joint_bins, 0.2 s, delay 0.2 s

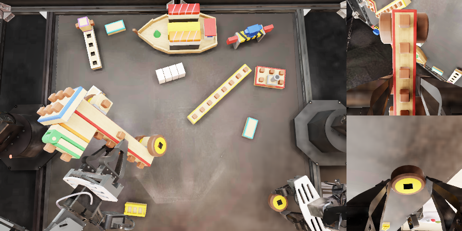R joints 57 -13 53 -15 39 -132, -200 -290 57, -9 26 -96, -95 -32 1, 51. L joints -39 -4 26 59 86 20, -30 133 234, 71 -45 -54, -1 76 -65, 31. Camera -29 15 697, 13 0 -99, -1 -100 0

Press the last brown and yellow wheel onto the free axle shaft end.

99 120 121 136 127 107 45 128 128 128 128 128 128 0
